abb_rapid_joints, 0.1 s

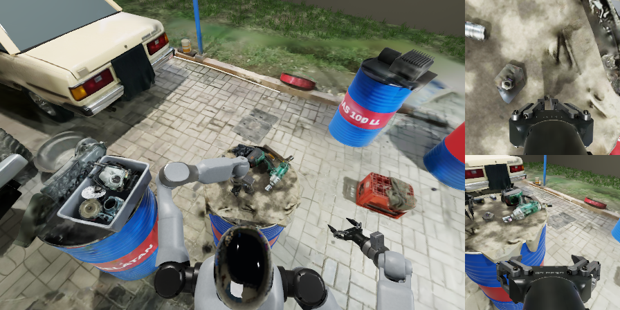R joints -142 48 111 120 54 -30 -48, 302 -479 158, 77 27 -57, 35 -94 3, 102. L joints 141 76 -86 -81 -36 27 63, 496 11 12, 0 0 -100, -87 50 0, 13. Camera -107 26 1173, 62 2 -79, 4 -100 1
T_ROB_R: MoveAbsJ [-142.1,47.9,110.9,120.2,53.6,-30.3,-47.9], vmax, fine, tool0;
T_ROB_R: g_MoveTo 101.8;
T_ROB_L: MoveAbsJ [140.7,76.2,-85.7,-80.6,-36.0,26.8,62.8], vmax, fine, tool0;
T_ROB_L: g_MoveTo 12.8;

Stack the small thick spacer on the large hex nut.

T_ROB_L: MoveAbsJ [140.4,76.2,-85.9,-80.7,-36.1,26.9,63.1], vmax, fine, tool0;
T_ROB_L: g_MoveTo 7.9;
